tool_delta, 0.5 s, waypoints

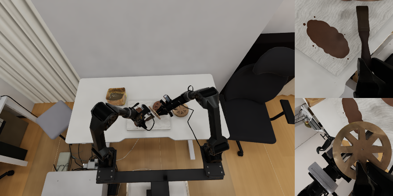R 46 1000 466, -83 47 -30, 56 69 -46, 14. L -70 1035 410, 15 98 13, 65 0 -76, 20. Camera 1166, -2 86 51, 100 3 0

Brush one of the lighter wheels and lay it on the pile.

R500500500500500500486 L505502497500501500480
